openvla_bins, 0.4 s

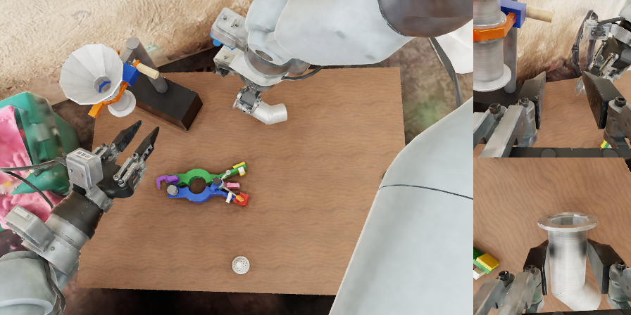R 26 -104 865, -11 24 96, 48 -84 26, 34. L -146 -45 721, 49 -76 43, 86 32 -40, 35. Camera 967, -11 -26 -96

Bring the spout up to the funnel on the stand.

118 143 107 117 100 139 51 135 145 123 106 149 136 94
